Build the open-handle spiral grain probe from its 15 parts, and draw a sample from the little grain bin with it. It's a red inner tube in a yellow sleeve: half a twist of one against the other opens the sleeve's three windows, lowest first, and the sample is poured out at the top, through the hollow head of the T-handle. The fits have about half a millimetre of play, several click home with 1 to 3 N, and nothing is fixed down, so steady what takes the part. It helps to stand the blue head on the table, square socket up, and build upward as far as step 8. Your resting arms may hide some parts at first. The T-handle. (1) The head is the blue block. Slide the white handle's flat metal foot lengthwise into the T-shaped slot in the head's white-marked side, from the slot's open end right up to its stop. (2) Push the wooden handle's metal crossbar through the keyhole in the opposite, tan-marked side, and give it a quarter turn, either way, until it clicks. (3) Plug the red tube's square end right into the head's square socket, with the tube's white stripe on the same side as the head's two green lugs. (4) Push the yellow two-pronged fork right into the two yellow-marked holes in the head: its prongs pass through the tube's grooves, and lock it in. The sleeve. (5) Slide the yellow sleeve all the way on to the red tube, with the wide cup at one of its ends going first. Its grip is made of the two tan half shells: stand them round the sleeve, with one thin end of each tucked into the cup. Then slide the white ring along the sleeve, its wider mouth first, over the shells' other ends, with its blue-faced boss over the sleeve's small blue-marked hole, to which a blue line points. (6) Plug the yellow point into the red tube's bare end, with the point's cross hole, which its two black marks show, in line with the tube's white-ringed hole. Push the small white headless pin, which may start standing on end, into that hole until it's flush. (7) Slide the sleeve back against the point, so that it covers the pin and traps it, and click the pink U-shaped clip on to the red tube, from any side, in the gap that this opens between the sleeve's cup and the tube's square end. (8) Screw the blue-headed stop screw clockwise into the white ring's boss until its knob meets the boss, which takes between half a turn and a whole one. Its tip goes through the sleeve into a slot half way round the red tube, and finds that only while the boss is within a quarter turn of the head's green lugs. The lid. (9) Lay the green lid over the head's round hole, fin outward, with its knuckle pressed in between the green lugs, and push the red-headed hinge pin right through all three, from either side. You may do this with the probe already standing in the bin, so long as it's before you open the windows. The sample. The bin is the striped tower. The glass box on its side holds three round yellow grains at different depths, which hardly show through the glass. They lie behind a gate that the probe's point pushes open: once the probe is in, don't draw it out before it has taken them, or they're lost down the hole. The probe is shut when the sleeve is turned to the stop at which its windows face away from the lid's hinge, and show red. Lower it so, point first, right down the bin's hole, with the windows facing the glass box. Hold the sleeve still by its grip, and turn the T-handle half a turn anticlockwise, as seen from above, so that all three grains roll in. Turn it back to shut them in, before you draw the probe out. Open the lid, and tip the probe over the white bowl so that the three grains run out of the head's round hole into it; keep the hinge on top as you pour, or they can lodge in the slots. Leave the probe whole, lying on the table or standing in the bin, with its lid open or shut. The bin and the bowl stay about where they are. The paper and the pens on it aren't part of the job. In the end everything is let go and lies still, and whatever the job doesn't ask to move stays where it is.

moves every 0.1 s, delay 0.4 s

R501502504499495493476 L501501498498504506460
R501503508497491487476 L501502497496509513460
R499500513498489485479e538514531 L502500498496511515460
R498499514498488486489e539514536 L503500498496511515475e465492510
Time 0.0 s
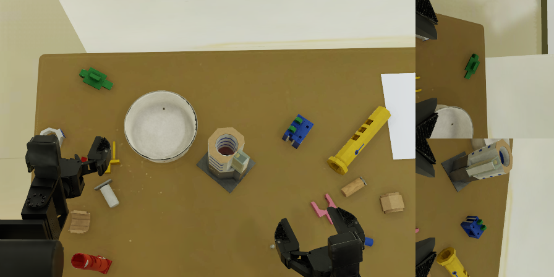C576 R555759281479557579597501524083e584690153 L441762321504560580600499496083e439720189

R498501514497487486500 L504501497495512515491e465491512
R498501515498488486500 L504501497495512515500
R498501516498487486500 L504500497496512514500
R498503515497487487500 L504501496495513514500
R499502517497486487500 L503502496495513514500
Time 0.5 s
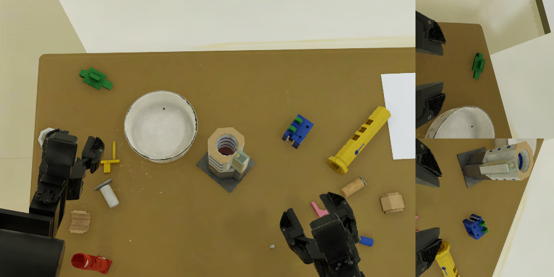C576 R557762285481567572589481541059e597696165 L442764319502566575596521480040e427718192

R499503517496486487500 L504501497495513514500
R501504518497486487500 L504502496495513514500
R500504518497486488500 L504500496495513513500
R502505518496485488500 L503501496495513513500
R502505519496485488500 L503501497495514513500
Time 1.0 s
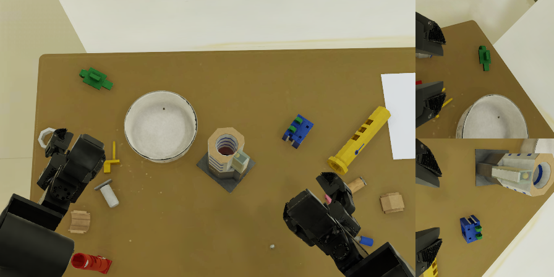C576 R557764292483576562570465562059e610701188 L443765316500572569581541457039e414712201

R503505519497485488500 L503502496495514512500
R502506519496485488500 L502502495495514512500
R503506519496484488500 L503502495494514513500
R504505520496484489500 L503501496495515512500
R504506519496484490500 L503501496495515511500
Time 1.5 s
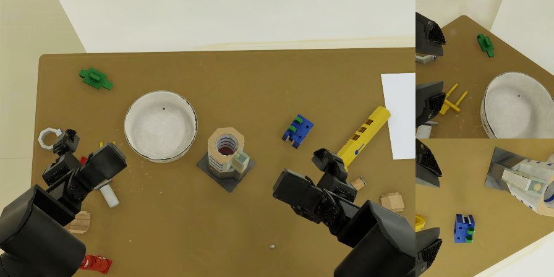C576 R558766301485584551543458580059e620697215 L444767314498578562557552436039e403704212

R504506519496484490500 L501502495494514512500
R505506518495484490500 L502502496495515512500
R505506519495484491500 L501502496495515511500
R506506519495484491500 L501503495494515511500
R506506518495484491500 L502502496494515510500
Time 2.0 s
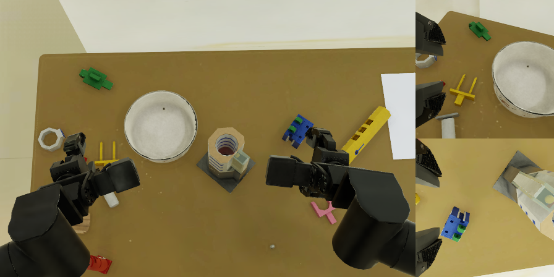C576 R559769310488591540509461592059e623688236 L446768310496584555527554420039e397694224

R504506518495483493500 L502502495494516510500
R504506518495483493500 L501503495494516510500
R506505518495484493500 L501503495494516510500e499487511
R504505516494484494500 L502502496494516509500e499488509
R505505516494484494500 L502503495494516508500
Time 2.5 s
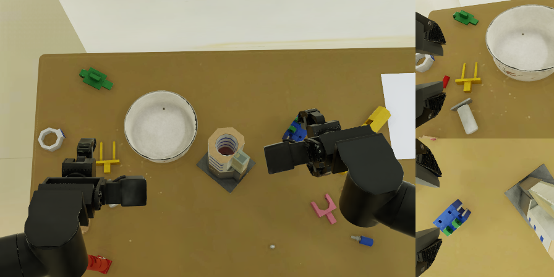C576 R560772318492596527475472593059e621682247 L448770307494588547494547412039e395685235

R505504516494483495500 L502503496494516508500
R505504515494483496500 L502503495494516508500
R506504515494484496500 L502502495494516508500
R505504513494484496500 L502502495494516507500
R505503512495485496500 L502502496494516507500
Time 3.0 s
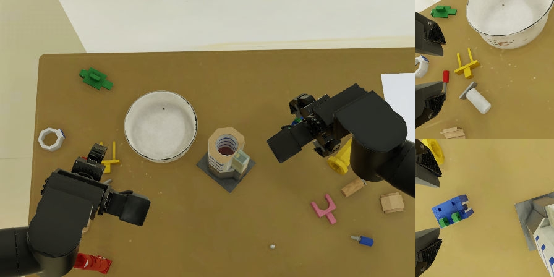C576 R561775325495599514445486582059e616680255 L449772303492592539461533414039e395677241

R505502509496489497500 L501503496493516507500
R504502507497493498500 L502503496493516506500
R503501503498497499500 L502503495494516506500
R502500501 L503504492494516506500
L505506489495512504500
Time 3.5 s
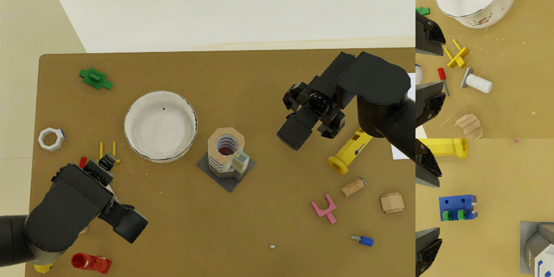C576 R562777331498600502422498563059e608679264 L450774300489595530434516427039e395671245

L506506489497506502500
L505507488498504502500
L505506489498504501500
L503504493
L503502495
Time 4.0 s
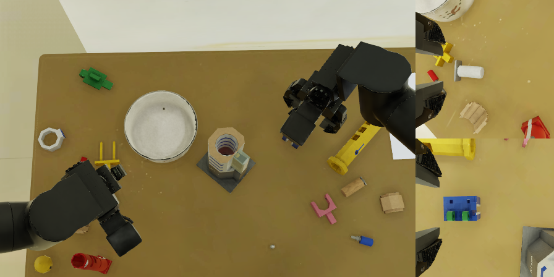C576 R563777332500600500420500559059e605678267 L452776295487596523417503444039e397668249

L504503494
L504504493
L503504493
L503504493
L503503494
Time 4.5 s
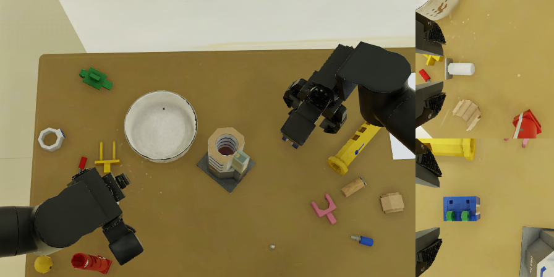C576 R563777332500600500419500559059e605678267 L454778292487597522415501447039e398669249

L502501496
hold
hold
hold
R499511500 L500510501
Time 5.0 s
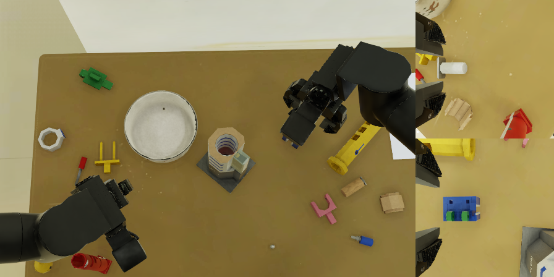C576 R563777332500600500419500559059e605679267 L455780289487597522415501448039e398670249

R498519500 L499518502500501500500
R499517497 L499517501
R501514498 L499514500
R500513500 L500512501
R500512499 L499511501
R501510499 L499509501
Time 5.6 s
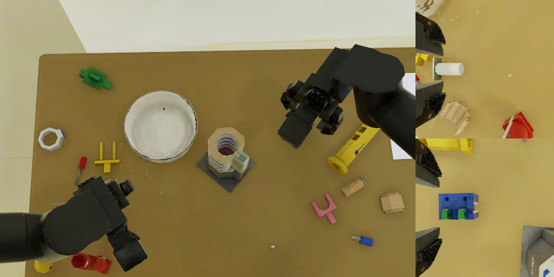C576 R562781332499600500419500559059e603680267 L455784289487597522415501448039e400672250

R501506499 L500505500
R501505499 L500505500
R501507500 L500506501
R501508499 L499507501
R501506499 L500505500
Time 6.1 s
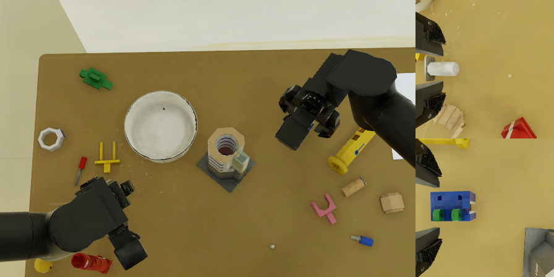C576 R562786332499600500420500559059e600682268 L454789290487597522414501448039e401674250

R501504500 L500504500
R500504500 L500504500
R500503499 L500503500
R501502499
R501501499501500500460 L501501499500500500461
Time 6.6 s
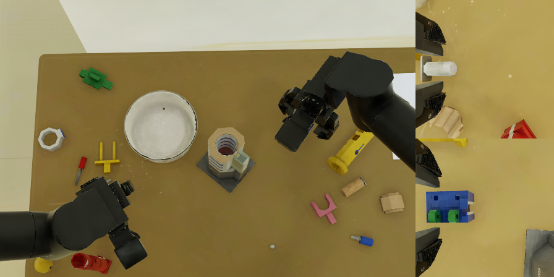C576 R562789332499600499420500559059e599683268 L454791291487597522414501448039e402675251

R501501500501500500460 L500500499500500500461
R501501499500500500460 L500500500500501500472
R501500500500500500460 L500500500500501500479
R501500500500500500460 L500500500500500500479
R501501500500500500460 L500500501500500500479
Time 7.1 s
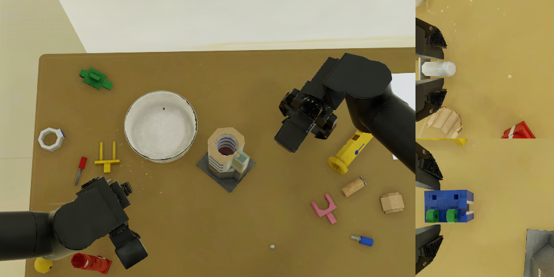C576 R562790332499600500419500559047e598684268 L454792291487597522414501448025e402676251

hold
hold
hold
hold
R500486500 L500485501
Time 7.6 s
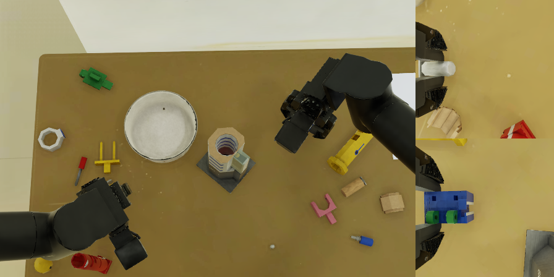C576 R562790332499600500419500559042e599683268 L454792291487597522414500449022e402675251

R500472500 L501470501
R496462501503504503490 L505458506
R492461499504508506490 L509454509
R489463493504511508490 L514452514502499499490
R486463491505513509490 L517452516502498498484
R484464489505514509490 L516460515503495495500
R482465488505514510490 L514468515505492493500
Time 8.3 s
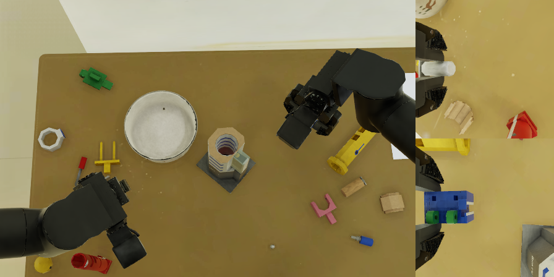C576 R562779331498600501422497563042e606680265 L455780291487597521414500449019e399670251

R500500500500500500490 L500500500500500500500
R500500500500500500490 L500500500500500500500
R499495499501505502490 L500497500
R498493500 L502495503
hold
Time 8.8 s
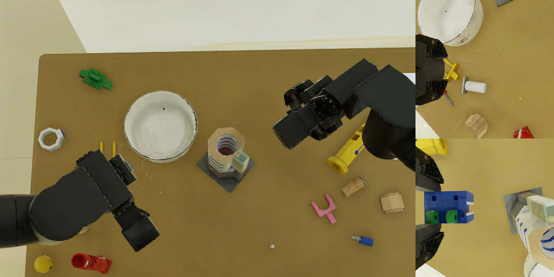C576 R556763328486598510438483577042e618677256 L462762297491596525418506444000e398664251

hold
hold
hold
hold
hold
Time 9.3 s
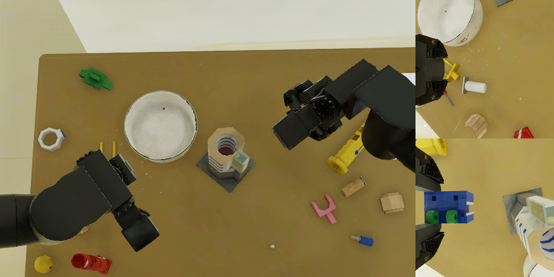C576 R556763328485598511440482578042e618677255 L462762297491596525418507443000e398664251

R496490497501505504490 L496513493499502501538
R492482494502510507490 L493526486498503502538
R491483493502509507490 L492527484498503502531
R488482490502509508490 L494527485498504502513
R487479489502512509490 L493530485498504503500
R489484492501508506490 L495523487498503502500
R487484490501508508490 L497516490499502501500
R484480488501512511490 L497513493500502501500
R482478485501513512490 L498510494
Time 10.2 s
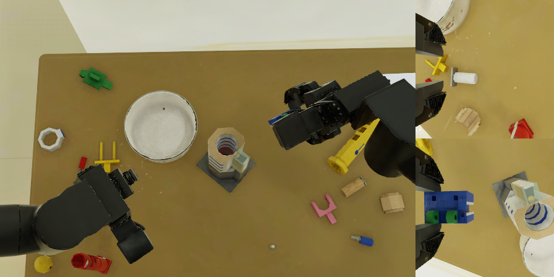C576 R552754325476595518458473586042e622676250 L459773292489597523415503447037e398667250

R479478483501513512490 L500504498
R480480482500513512490
R479481482500512513490
R480482483500512513490
R479483483500512513490
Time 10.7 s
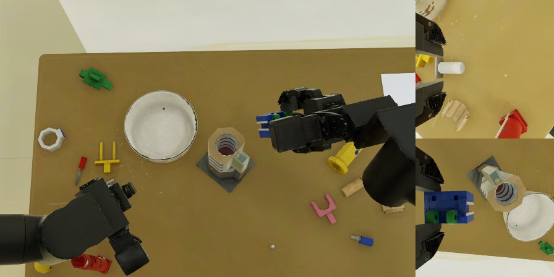C576 R544745320464589527483465592042e626675244 L457780288488597522414501449037e399671250

R477485483499511514490
R477486482498511515490
R479488483498512515490
R479490482498511515490
R479492482497510515490
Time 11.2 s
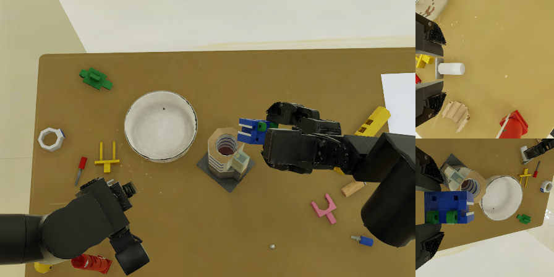C576 R533736312452579538513464592042e627679237 L457780288488597522414501449037e399671250

R480494483496510515490
R480496483496510516490
R480498483496509516490
R481501483495508517490
R482503484495508517490
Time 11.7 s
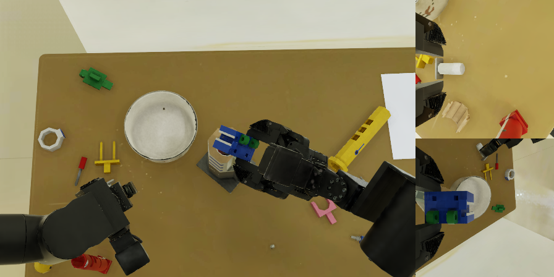C576 R522730304441566547541474588042e623692225 L457780288488597522414501449037e399671250

R486507486494508515490
R488508487495507514490
R491507492496505510490
R492508491496503508490e496500484
R493505495497503508490e497499487
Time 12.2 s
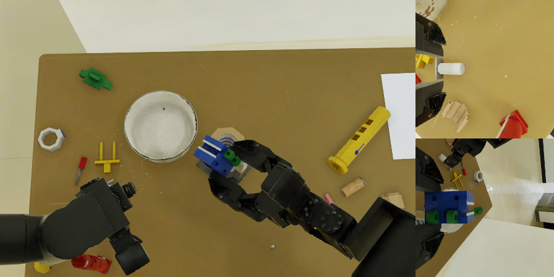C576 R512730296431549553559494581042e616701207 L457780288488597522414501449037e399671250

R494507494497502507490
R495506495498502507490
R496505496498502505490
R496505496497502505490
R495504496498502506490
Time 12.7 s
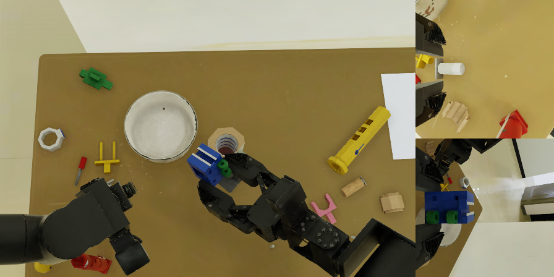C576 R508732293428540557565509576042e612703196 L457780288488597522414501449037e399671250

R496504496498501504490
R498503497
hold
hold
hold
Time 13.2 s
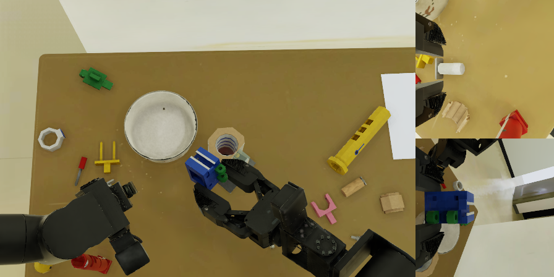C576 R506734291426535558566517573042e610703191 L457780288488597522414501449037e399671250

L498509502
L497517503
L497515501
L498513501
L498512502
L498511501
L499509501
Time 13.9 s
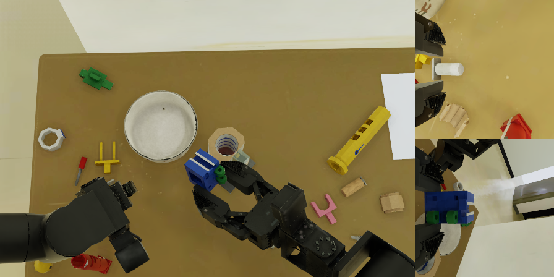C576 R506735291426535558566518573042e610703190 L456784289488597523414501450037e400672250

L499505500
L499504500
L499506501
L499507501
L499504500
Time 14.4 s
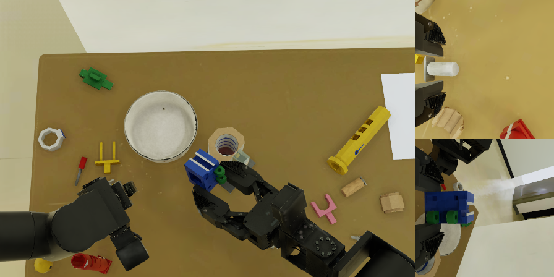C576 R506735291426535558566518573042e610703190 L456789290488597523414501450037e402675251

L500503499
L500503500
L500502500
hold
L500500499500501500463
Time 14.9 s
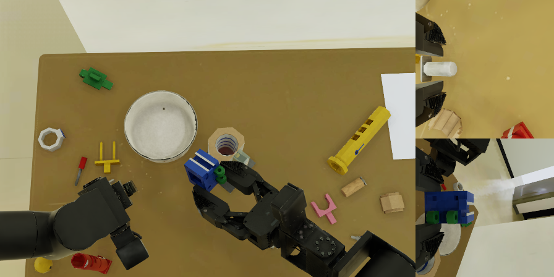C576 R506735291426535558566518573042e610703190 L455791291488597523414501450037e403676251

L500500499500501500463
L499500500500500500473
L500499501500500500480
L500499501500500500479
L499499500500500500479
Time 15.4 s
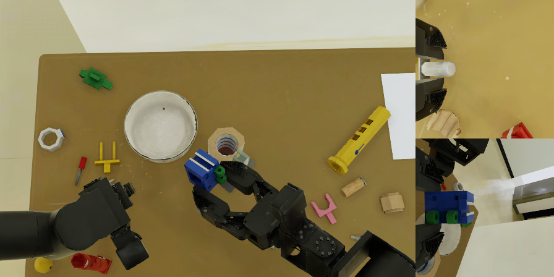C576 R506735291426535558566518573042e610703190 L455792291488597522413501450025e403676251

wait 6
L500486501
L501472501499499499490
L502469503498497495490
L503472504497496492490
L504477505496494488490
L506479507496492485490
L505480507495491484490
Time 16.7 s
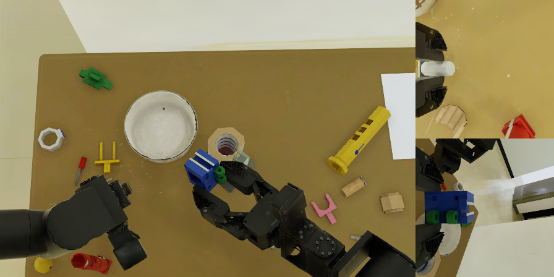C576 R506735291426535558566518573042e610703190 L456785290489597520414501450022e400672250

L505481508494491484490
L504482509495491485490
L505482509495490485490
L505483508495490485490
L505484509495490485490
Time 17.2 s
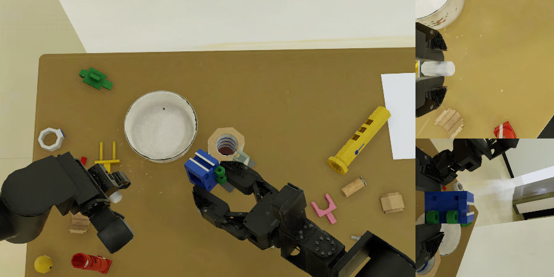C576 R506735291426535558566518573042e610703190 L459775291512599510422515439022e392666243

L505485508495489485490
L505484508495489485490
L505485507495489485490
L506485508495488486490
L506486508494488486490
